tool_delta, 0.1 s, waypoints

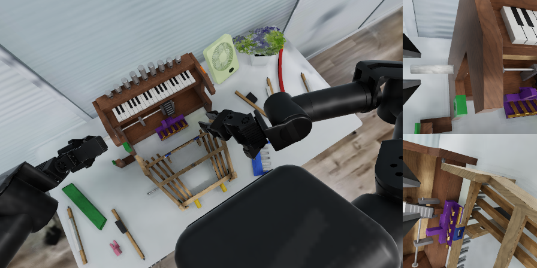R 17 691 271, -57 70 43, -61 -1 -79, 33. L -353 705 190, 10 82 57, 46 47 -75, 28. Camera 848, 0 95 31, 100 0 0

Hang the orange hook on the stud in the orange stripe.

R517486490496501495499 L501499499499500501501
